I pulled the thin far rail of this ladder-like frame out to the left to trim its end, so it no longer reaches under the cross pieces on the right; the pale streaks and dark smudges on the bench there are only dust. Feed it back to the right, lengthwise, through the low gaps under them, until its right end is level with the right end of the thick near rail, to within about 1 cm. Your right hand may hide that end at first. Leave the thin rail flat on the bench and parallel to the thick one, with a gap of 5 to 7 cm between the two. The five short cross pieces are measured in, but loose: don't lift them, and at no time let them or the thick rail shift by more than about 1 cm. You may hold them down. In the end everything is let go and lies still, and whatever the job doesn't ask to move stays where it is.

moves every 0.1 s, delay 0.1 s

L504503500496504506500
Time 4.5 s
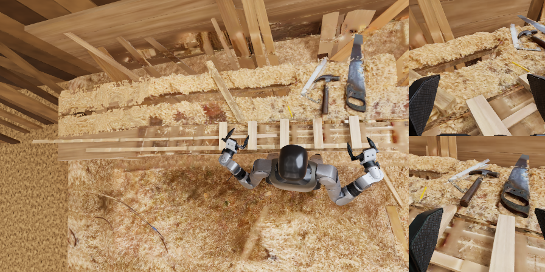C572 R573869284472527592596506527083e553873218 L438868301546525585588497454082e445877234

L507507500492508512500
L510510499489511517491
L512512499489511518491e479477487
L512513499489511517491e479475487
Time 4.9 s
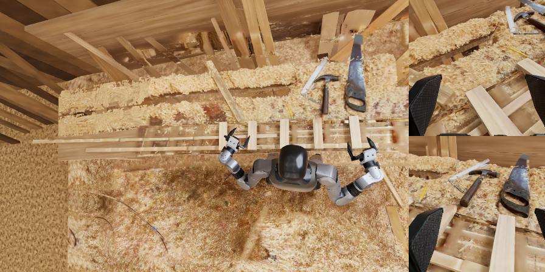C572 R573869284472527592596506527083e553873218 L440871301548539578584505446077e441875233

L515512499490512515495
L511506501494508510500
L508508500494506511495
L507511500492506513495e485481499
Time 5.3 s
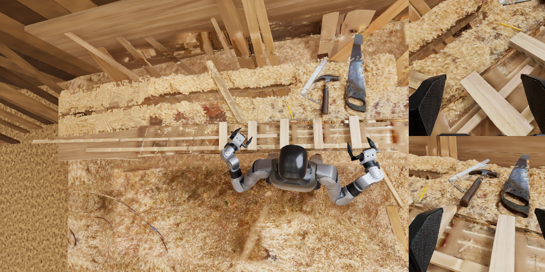C572 R573869284472527592596506527083e553873218 L445875300549556567575512435069e435867231

L506510499493506511500e486480499
L507511499493507510495
L509511500493507511495
L507511500493507512500
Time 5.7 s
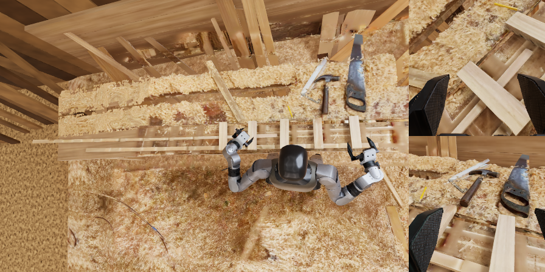C572 R573869284472527592596506527083e553873218 L448879300546570556566516426062e430861232

L505513500493506512495
L505514500493506512495
L505513500493506512500
L504513500493506512495
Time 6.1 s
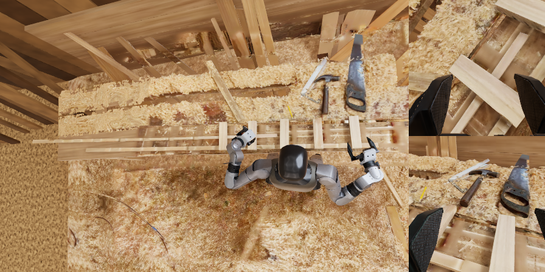C572 R573869284472527592596506527083e553873218 L450884300540579546558517420057e426857236

L504514501493506512495
L503513501493506512500
L503514501493506512495e490481523
L503515501493506512495e491480526
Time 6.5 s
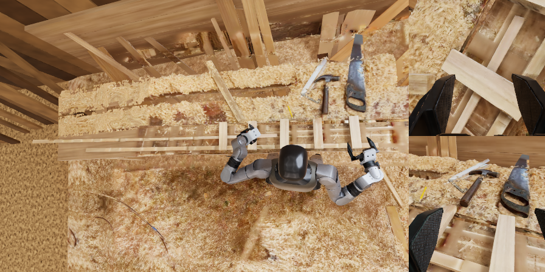C572 R573869284472527592596506527083e553873218 L452888300531588535547518414052e422852243

L505515499493506510500
L504515499493505510500
L503516499492506512500
L502516498491506512500
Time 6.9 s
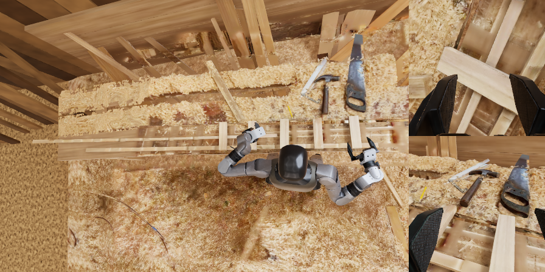C572 R573869284472527592596506527083e553873218 L455893300521594527537517409048e420846253

L500518495490505512500
L498520494489504511500
L497520493489504512500
L495516493492502509500
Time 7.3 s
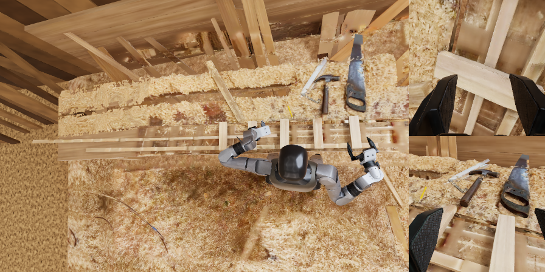C572 R573869284472527592596506527083e553873218 L457898301511598517526514404048e422844266

L495514495493502509500
L496511499495503509500e507500519
L498509503496504509500
L496511497494503509500
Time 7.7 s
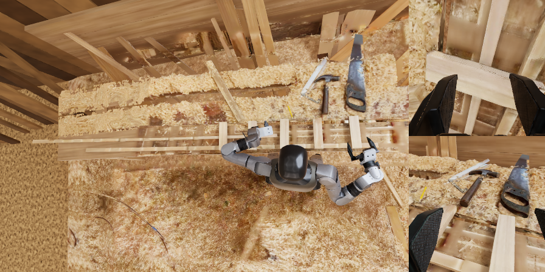C572 R573869284472527592596506527083e553873218 L457902300502599510520509402048e424845273

L497509498495502507500
L496506503498502507500
L497504504498502507500
L499504504498503506500
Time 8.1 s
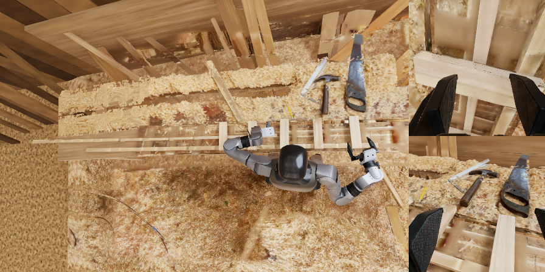C572 R573869284472527592596506527083e553873218 L457905298493600502514503401048e428846279

L498504504498503506500
L498504505499502506500
L499503506499502506500
L499502506500502504500
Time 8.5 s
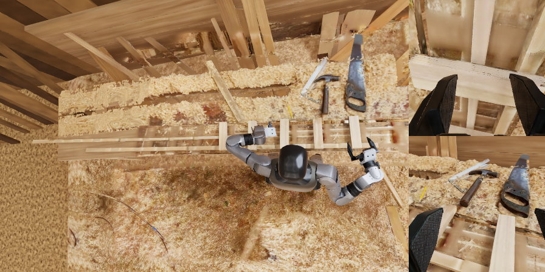C572 R573869284472527592596506527083e553873218 L457907298487599499510500401048e430847283

L499502506499502505500
L500502506499503505500
L500502507499503506500
L498503506499503507500
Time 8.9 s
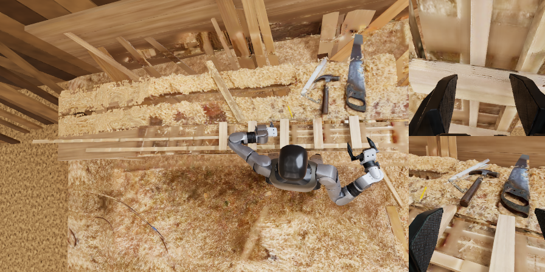C572 R573869284472527592596506527083e553873218 L457909298481598495507496400048e433847286

L499503506498504507500
L499502506499503506500
L499500506500501503500
L500499506
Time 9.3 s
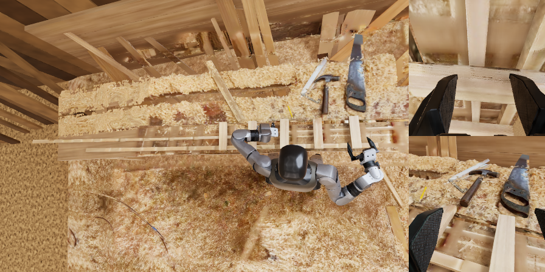C572 R573869284472527592596506527083e553873218 L456911298474596492503492400048e437847290

L501497508503500500500
L501497508503500500500e502494503
L501497508503500500500
L502497505
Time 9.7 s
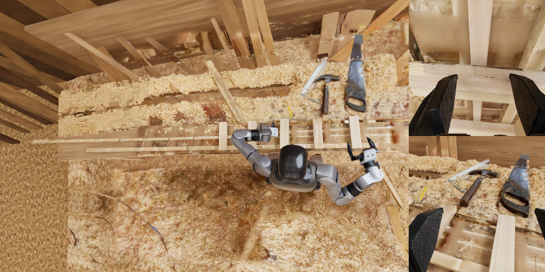C572 R573869284472527592596506527083e553873218 L456911298473596492503493400048e437847290

L502498505
L502497507
L502497507503500499500
L502497507
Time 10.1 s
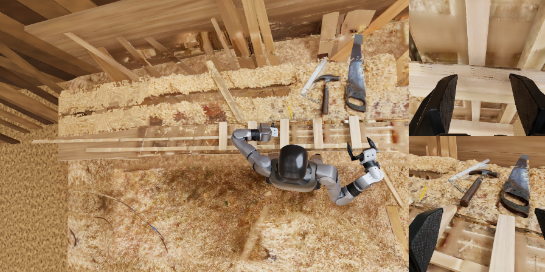C572 R573869284472527592596506527083e553873218 L456911298473596492503492400048e437847290

L502497507
L502497506
L502497506
L502497506
L502497506
L502497506
L502497506
L502497506
L502497506
L501497505
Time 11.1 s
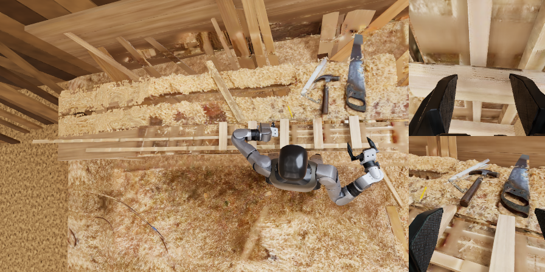C572 R573869284472527592596506527083e553873218 L456911298473596492503493400048e437846290

L501498504
L500498502
L500499502
L500499502
L500499502
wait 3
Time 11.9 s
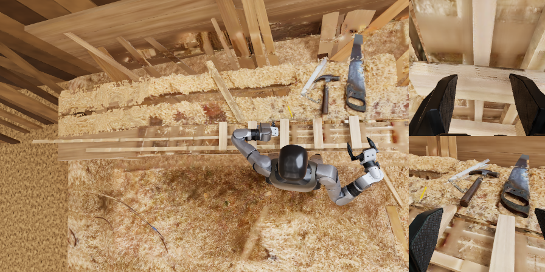C572 R573869284472527592596506527083e553873218 L456910299474596493503494400048e437846291

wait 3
L499504499
L499509498
L498512497
L499511499
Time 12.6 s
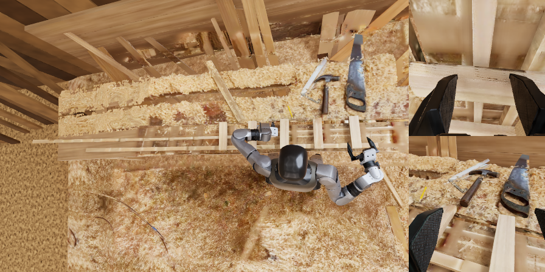C572 R573869284472527592596506527083e553873218 L456912299473596493504494400048e437847290

L500510500
L501507500
L501507500
L501507500
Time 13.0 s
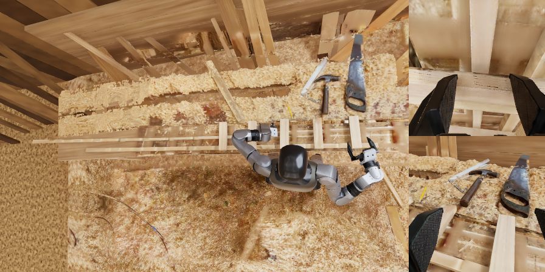C572 R573869284472527592596506527083e553873218 L455915298473596493504494400048e437849289

L500508499
L500507500
L500507500
L501507499
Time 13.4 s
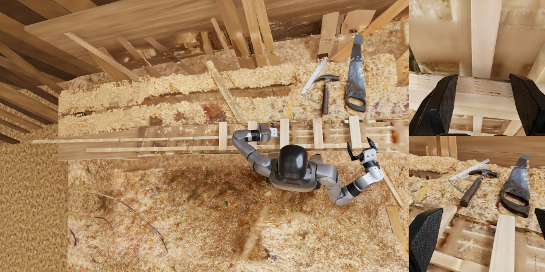C572 R573869284472527592596506527083e553873218 L455917299474596493504494400048e437850289

L500507498
L500507499
L500507500e503500502
L500506499e503500503
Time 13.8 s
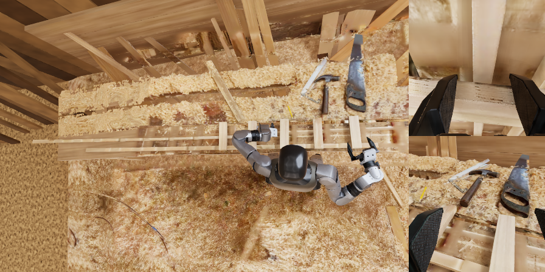C572 R573869284472527592596506527083e553873218 L455919299474596495503495400048e437851289

L500506495498500500493
L501507496499501500493
L501505497
L501505497
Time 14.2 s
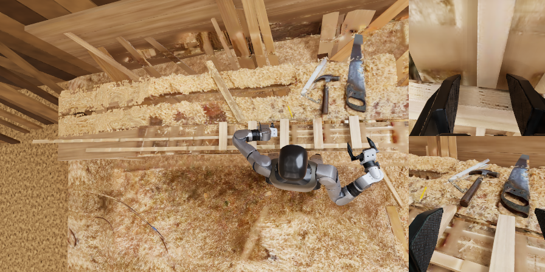C572 R573869284472527592596506527083e553873218 L455920299474596495503496400042e438851289

L500506497
L500506497498500500467
L500505496498501500467
L500505501501502500480
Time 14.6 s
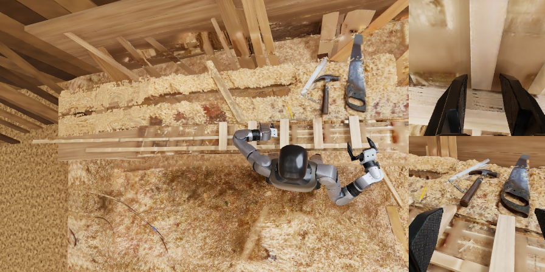C572 R573869284472527592596506527083e553873218 L455921298473596491505492400025e438851289

L501502501502502500488
L501502501502502500488
L501502501502502500488
L501503501
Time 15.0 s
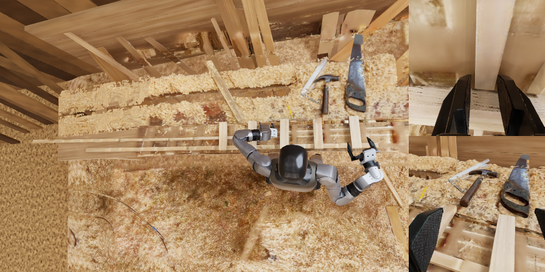C572 R573869284472527592596506527083e553873218 L455921298473596491505492400022e438852290

L501503501
L501503501
L501503501
L501503501
L501503501
L501503501
L501503501
L501503501
L501503501
L501503501
L501503501
L501503501
L505500501
L509497500
L515497500
L518498499
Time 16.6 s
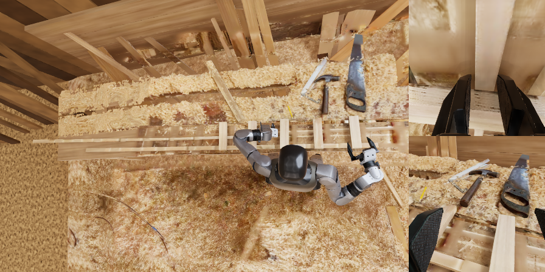C572 R573869284472527592596506527083e553873218 L456920298473596493504494400022e439852290

L519499501
L518499502
L516499502
L514500501
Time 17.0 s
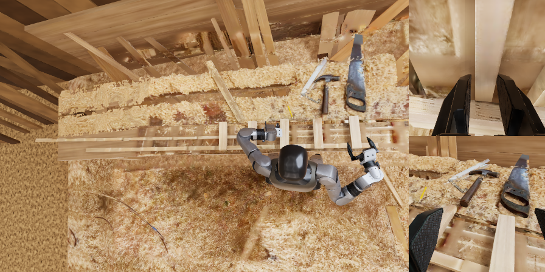C572 R573869284472527592596506527083e553873218 L462920299473596494503494400022e444854292

L514500501
L514499501
L513499500
L511500498
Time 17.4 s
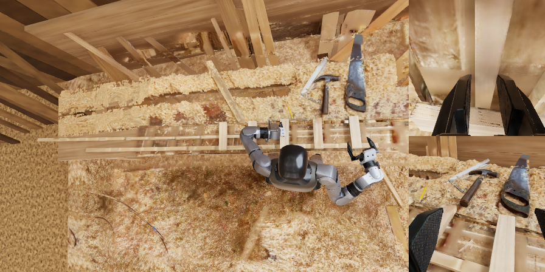C572 R573869284472527592596506527083e553873218 L467920300473596495503495400022e448855295

L510501497
L510501498
L509500498
L508500499
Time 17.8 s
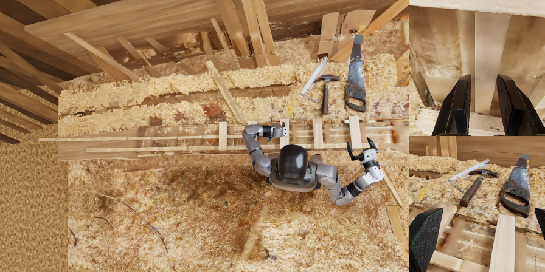C572 R573869284472527592596506527083e553873218 L470920300473596495503495400022e451854296

L506500498
L505500499
L506500499
L507500499
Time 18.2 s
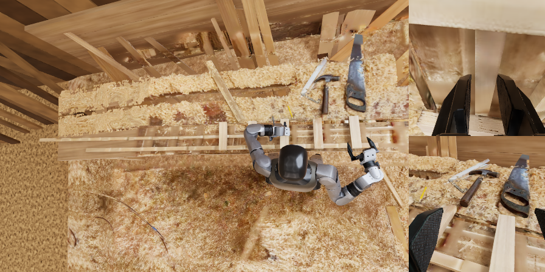C572 R573869284472527592596506527083e553873218 L472920300473596495503495400022e453854297

L507500499
L507499499e509493505
L507499499e509492505
L507500497
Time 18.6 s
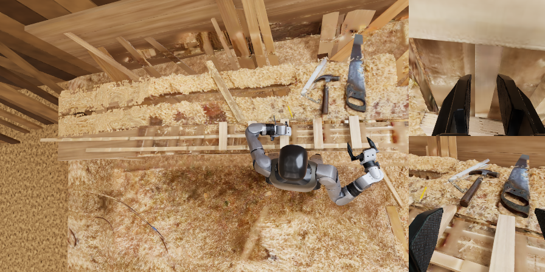C572 R573869284472527592596506527083e553873218 L474920301473596495503496400022e455853298

L507501497
L507500499
L506500499
L504499499e506493503
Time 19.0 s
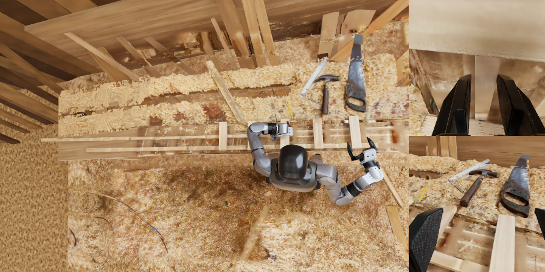C572 R573869284472527592596506527083e553873218 L475920300473596494503495400022e457852299

L503499499e505493503
L502500498
L501501497
L501500498
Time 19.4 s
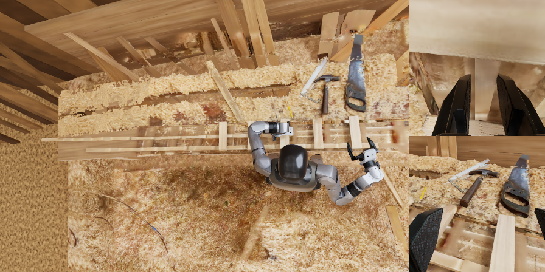C572 R573869284472527592596506527083e553873218 L476920300474596495503495400022e459851300

hold
hold
L501500499
hold
hold
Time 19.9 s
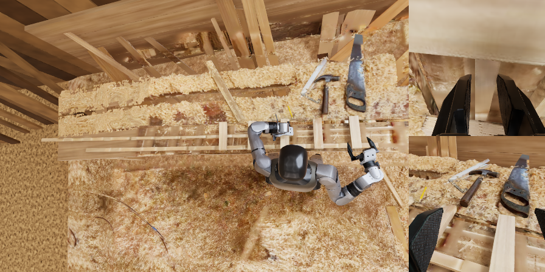C572 R573869284472527592596506527083e553873218 L476920300474596494503495400022e459851300

hold
hold
L501501500
L501503500
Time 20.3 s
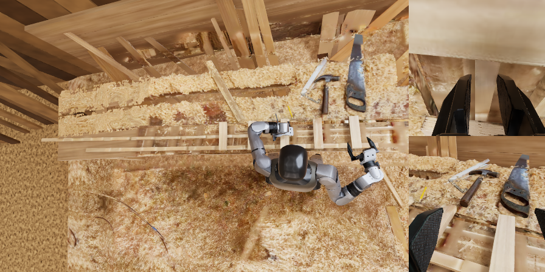C572 R573869284472527592596506527083e553873218 L476920300474596494503495400022e459851300

L503503500
L504502500
L505501499e509493503
L504500499e508490504
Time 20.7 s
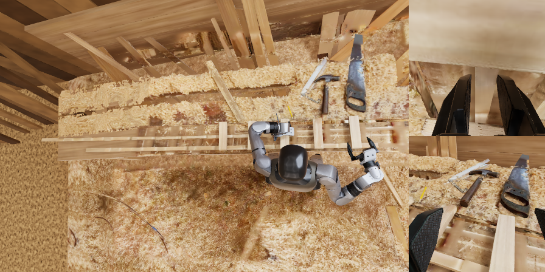C572 R573869284472527592596506527083e553873218 L477921300473596494503495400022e460851300

L502501498500500500517
L501502497499500500518
L500501498500500500513
hold
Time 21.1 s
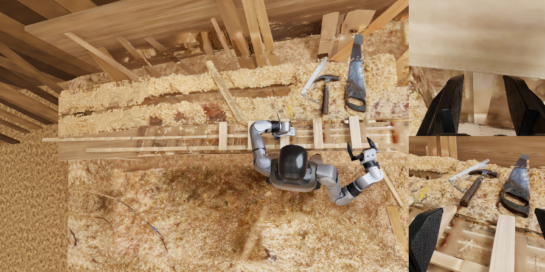C572 R573869284472527592596506527083e553873218 L478921300474596494503495400037e462849301

hold
hold
hold
hold
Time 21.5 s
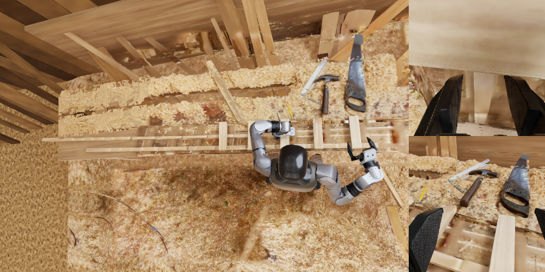C572 R573869284472527592596506527083e553873218 L478921300473596495503496400038e462849301

hold
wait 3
R494502501499497498495 L499495500500500500505
R488503502497495496495 L498490500500500500505
R484504503496493494500 L498486501
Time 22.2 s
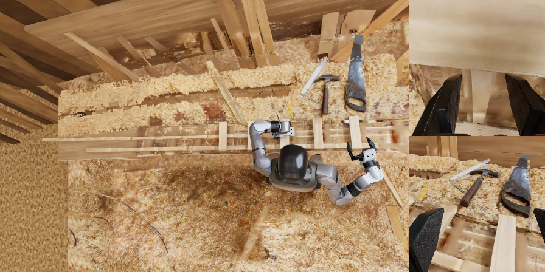C572 R572869285470529591595505530079e553872218 L477920300473596494503495400042e461848301

R483504504496492494500 L499484502e500481504
R488504503497494496500e504493494 L500488501e503481504
R488504502497495496495e503492492 L498490498500499499506
R485503503497494496495 L495490497500499498506
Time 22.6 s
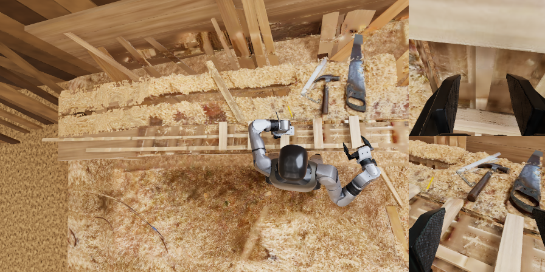C572 R568871285466534588593501536078e554871217 L477915301474596495503496400044e460843301

R482503504498494496500 L496486500501499497500
R482504504497494496500 L498484501502499497500e493479499
R483505503496494496500 L498484501502499497500e494478499
R488505502497496496500 L497489499
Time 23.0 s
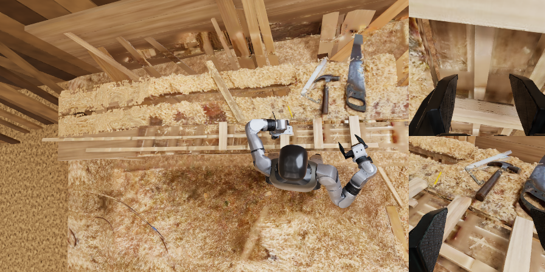C572 R561872287460539583590498544075e555870216 L476909301477597497505498400048e456838301

R488505502497496496495 L495492498501498497505
R486505503497496496495 L494490500502497496505
R484506503497495496500e506493497 L494488502503497495500
R484506503497495496500e507492497 L496488502504498495500
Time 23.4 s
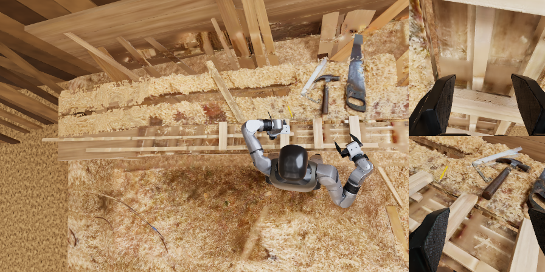C572 R557873288459543580588496547071e556869216 L473906300481598497509499400052e452833300

R483505503497494497500 L495488502504498494500
R482504504498494497500 L495488502504498494500e485485490
R482505503497495497495 L494489503504498495506e485486489
R483506503497495496495 L493491502503498495506
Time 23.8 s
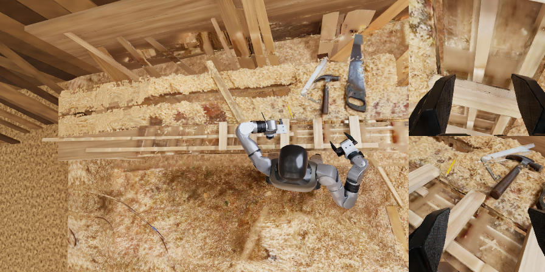C572 R552875289455547576584494553069e558867215 L471902301487599501513502401053e446829296

R484506503497495496500 L490493502503498495500
R484506503497495496500e517483499 L491491504504498495500
R482506503497494496500 L491491504504499496500
R478503503499493498500 L491491504504498496500
